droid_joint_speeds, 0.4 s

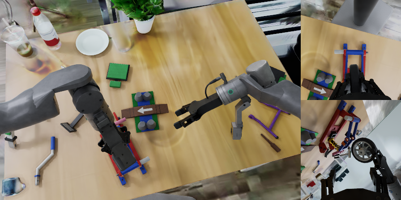R joints 71 39 -87 -74 -113 -39 -68, 384 -36 208, -35 80 -49, -76 7 65, 71. L joints -89 56 96 -118 -17 9 -80, 276 126 204, -23 -23 -94, -63 77 -3, 20. Camera 123 25 878, 43 4 -90, 10 -100 0

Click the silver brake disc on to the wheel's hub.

[0.01, -0.01, -0.01, 0.01, -0.01, 0.02, -0.01, 0.00, -0.17, -0.17, 0.38, 0.00, 0.16, -0.06, 0.19, 1.00]
